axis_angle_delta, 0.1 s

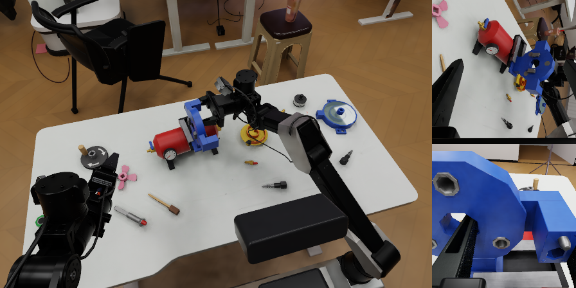R 488 29 173, -9 100 4, 100 9 1, 67. L 288 251 270, 86 -18 -47, 32 -52 79, 94. Camera -51 109 805, 55 -16 -82, -27 -96 0

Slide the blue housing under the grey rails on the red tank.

right position: -0.3 -0.2 -0.1; rotation: -0.04 -0.20 0.98 1.3; gripper: 2.6
left position: 2.4 -1.6 -0.6; rotation: -0.58 0.78 0.24 5.8
